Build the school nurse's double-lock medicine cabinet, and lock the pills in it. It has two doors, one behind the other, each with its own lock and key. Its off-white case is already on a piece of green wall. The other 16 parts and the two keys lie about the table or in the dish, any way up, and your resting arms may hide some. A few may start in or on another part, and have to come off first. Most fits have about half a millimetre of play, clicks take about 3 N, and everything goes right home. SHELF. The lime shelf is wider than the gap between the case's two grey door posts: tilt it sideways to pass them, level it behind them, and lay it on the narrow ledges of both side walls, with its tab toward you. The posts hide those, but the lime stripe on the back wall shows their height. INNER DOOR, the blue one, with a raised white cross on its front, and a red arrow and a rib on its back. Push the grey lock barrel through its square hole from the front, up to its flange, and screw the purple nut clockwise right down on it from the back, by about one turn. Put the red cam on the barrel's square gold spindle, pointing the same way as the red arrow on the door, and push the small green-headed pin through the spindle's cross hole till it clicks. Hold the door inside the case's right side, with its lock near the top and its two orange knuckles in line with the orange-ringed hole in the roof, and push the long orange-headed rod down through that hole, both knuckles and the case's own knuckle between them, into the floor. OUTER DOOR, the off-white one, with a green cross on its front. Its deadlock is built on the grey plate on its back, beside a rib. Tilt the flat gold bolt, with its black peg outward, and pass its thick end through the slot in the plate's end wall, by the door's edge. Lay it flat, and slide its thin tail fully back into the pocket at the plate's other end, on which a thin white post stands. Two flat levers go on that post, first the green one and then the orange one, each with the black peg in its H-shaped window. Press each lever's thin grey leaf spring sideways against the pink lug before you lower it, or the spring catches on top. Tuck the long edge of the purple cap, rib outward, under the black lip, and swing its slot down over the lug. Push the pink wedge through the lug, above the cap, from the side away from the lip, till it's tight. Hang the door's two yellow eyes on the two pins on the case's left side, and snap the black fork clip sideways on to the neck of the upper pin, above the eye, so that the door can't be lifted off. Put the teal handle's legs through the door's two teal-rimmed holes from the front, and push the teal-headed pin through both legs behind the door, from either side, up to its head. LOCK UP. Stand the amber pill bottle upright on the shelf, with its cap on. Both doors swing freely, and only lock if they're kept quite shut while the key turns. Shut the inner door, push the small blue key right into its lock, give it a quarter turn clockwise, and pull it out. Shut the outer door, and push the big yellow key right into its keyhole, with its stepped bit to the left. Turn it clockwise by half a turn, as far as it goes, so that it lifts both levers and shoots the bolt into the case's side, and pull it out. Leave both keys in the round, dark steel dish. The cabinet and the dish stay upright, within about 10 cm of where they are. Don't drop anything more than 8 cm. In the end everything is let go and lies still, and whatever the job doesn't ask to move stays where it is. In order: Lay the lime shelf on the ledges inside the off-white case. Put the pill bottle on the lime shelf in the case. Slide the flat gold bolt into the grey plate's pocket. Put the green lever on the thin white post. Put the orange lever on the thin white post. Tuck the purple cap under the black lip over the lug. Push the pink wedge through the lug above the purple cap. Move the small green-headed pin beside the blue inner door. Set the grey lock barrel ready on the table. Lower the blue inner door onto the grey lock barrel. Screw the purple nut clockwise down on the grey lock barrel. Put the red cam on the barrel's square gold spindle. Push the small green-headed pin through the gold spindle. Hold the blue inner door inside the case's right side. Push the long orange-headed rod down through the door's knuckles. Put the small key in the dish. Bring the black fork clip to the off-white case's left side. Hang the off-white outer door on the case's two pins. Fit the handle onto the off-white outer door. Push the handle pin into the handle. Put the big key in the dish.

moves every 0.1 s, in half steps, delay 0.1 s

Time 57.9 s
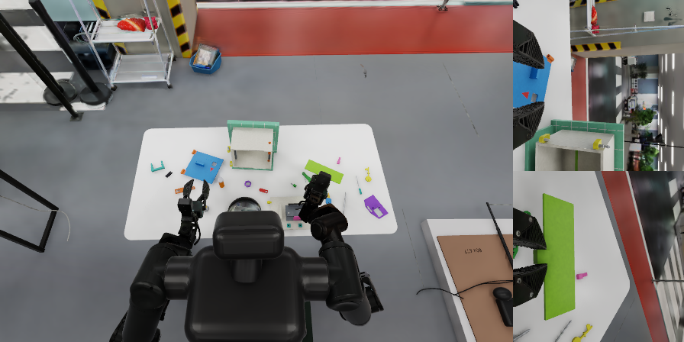C560 R568786403535551578590506456018e577757273 L438777397505519598600499495042e412751251

R426482488504488516490 L516516500e491502509
R453490492503492510490 L510510501e487500510
R454488492503494510490 L510510501
R438486490504492514490 L512512502498502500500
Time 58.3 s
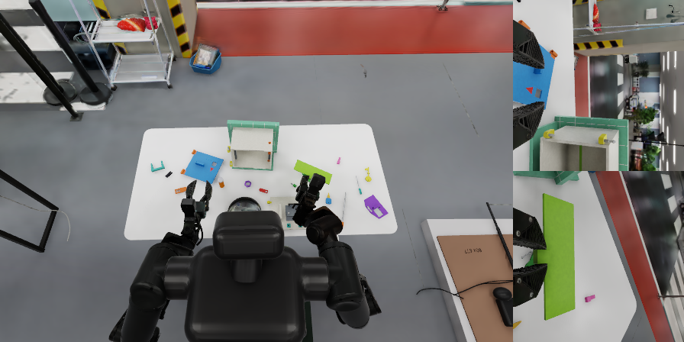C560 R557784402526552582591515462018e575757271 L440780397506520598600499495042e411751252

R424482488504490516490e499500494 L516516502
R454488492503494510490e510496499 L510510501
R455488494503492510490 L510510501498500500500
R438484490504490514490 L512512502
